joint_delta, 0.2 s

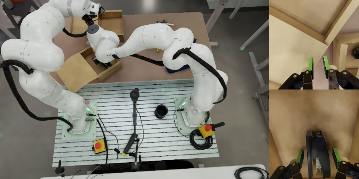R joints 50 36 15 -86 -10 122 34, 333 215 20, 0 0 -100, 59 -81 0, 63. L joints -24 -1 10 -120 0 120 44, 526 279 140, 0 0 -100, -83 -56 0, 21. Camera -295 28 1081, 35 -2 -94, -6 -100 0

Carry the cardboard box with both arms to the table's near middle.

R499485502511504475497499 L500500500500500500500499
